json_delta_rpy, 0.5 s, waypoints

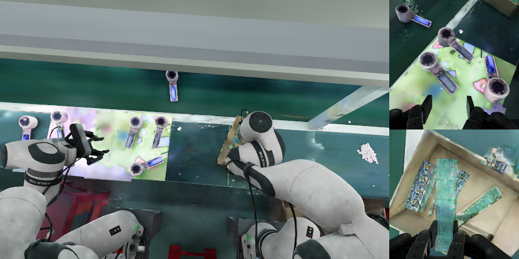R 414 -186 117, 6 -4 -100, -99 -14 -5, 28. L 329 392 174, 29 -50 -82, -86 -50 0, 56. Camera 170 4 1181, 25 2 -97, 8 -100 0

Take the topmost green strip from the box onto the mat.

{"right": {"position": {"x": -12.3, "y": 2.6, "z": 2.2}, "rotation": {"roll": 1.2, "pitch": 0.9, "yaw": -0.5}, "grip": 0.00}, "left": {"position": {"x": 0.2, "y": 0.2, "z": 0.0}, "grip": 0.63}}
